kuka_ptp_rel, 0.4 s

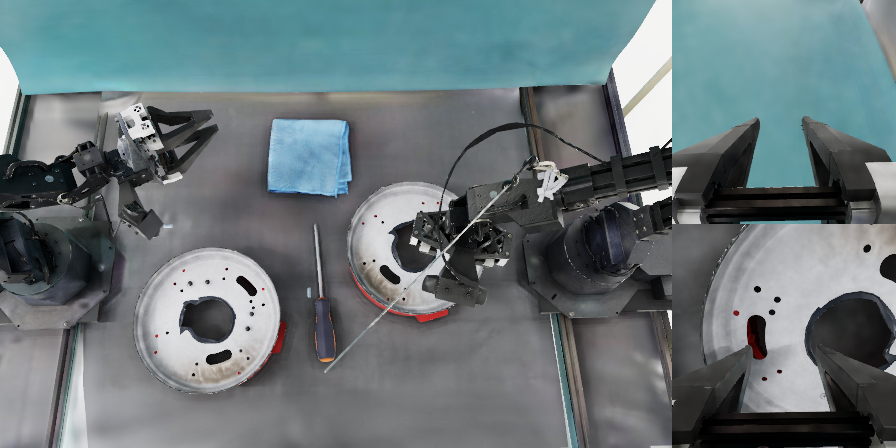R joints -1 -11 44 1 57 -76, 3 -222 77, -1 -1 -100, 27 96 -1, 47. L joints 25 -37 66 0 -30 91, 147 157 269, 42 -91 0, 0 0 -100, 33. Camera -263 -14 958, 34 -2 -94, -2 -100 1

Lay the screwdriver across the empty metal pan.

R: PTP_REL {A1 4.20, A2 -4.02, A3 -9.66, A4 -1.87, A5 8.18, A6 0.88}
R: GRIP(54.3)
L: GRIP(33.0)
